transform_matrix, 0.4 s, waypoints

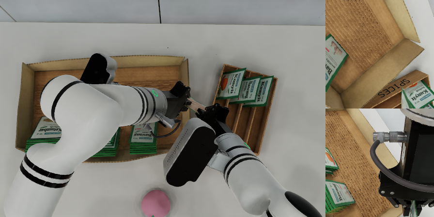R 440 -57 196, 57 22 -79, 77 -48 42, 2. L 460 -21 193, 22 -41 -89, 77 -49 41, 9. Camera 306 -3 863, 21 3 -98, 2 -100 -3
right matrix: 0.288 0.770 0.570 0.440 0.847 -0.482 0.223 -0.057 0.446 0.418 -0.791 0.196; gripper: 0.002
left matrix: 0.603 0.768 0.216 0.460 0.769 -0.489 -0.410 -0.021 -0.209 0.414 -0.886 0.193; gripper: 0.009

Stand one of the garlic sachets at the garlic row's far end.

right gripper: 0.000
left matrix: 0.601 0.767 0.226 0.461 0.773 -0.484 -0.411 -0.021 -0.206 0.422 -0.883 0.193; gripper: 0.000
